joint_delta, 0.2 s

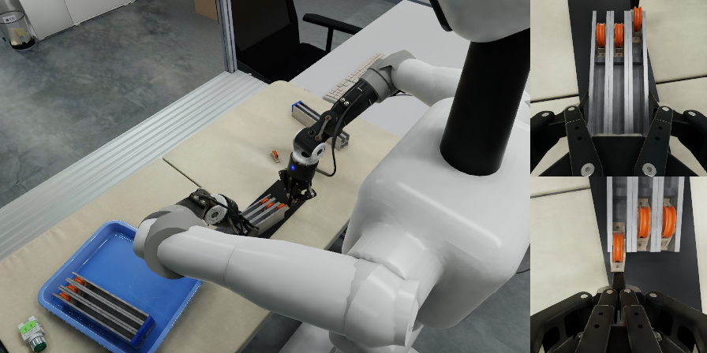R joints -66 -31 105 -94 28 -7 48, 343 -113 39, 4 21 -98, 98 -18 1, 1. L joints -74 16 -120 -65 -31 -35 -5, 390 22 43, -10 -53 -84, -98 17 0, 64. Camera -22 428 881, 43 -50 -75, -76 -65 0

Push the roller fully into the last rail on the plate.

R499523495509492510509499 L500500500500500500500459
